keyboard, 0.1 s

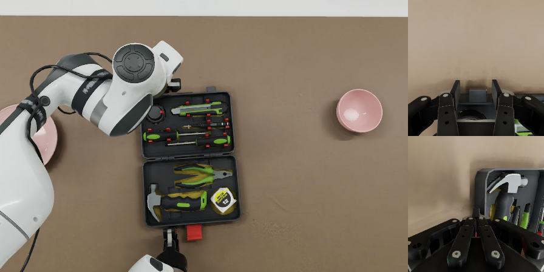R -62 841 -112, -4 87 50, -6 -50 86, 0. L -113 841 266, -2 98 17, 100 0 7, 47. Camera 869, 2 99 16, 100 -2 0

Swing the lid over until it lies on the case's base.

R> x1 L> x5
